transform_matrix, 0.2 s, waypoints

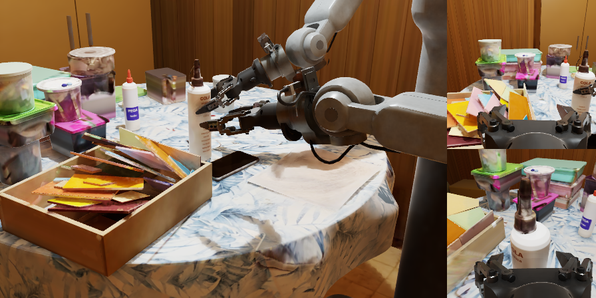R 592 6 141, 74 45 -50, 52 -85 1, 89. L 411 209 205, 95 -15 -26, -15 -99 1, 89. Camera -79 995 539, 47 -79 -40, -86 -52 0
right matrix: 0.421 0.520 0.743 0.592 0.264 -0.854 0.448 0.006 0.868 0.008 -0.497 0.141; gripper: 0.089
left matrix: 0.259 -0.150 0.954 0.411 -0.029 -0.989 -0.148 0.209 0.965 0.011 -0.260 0.205; gripper: 0.089

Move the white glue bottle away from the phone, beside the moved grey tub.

right matrix: 0.421 0.523 0.741 0.594 0.263 -0.852 0.452 0.008 0.868 0.005 -0.496 0.140; gripper: 0.019
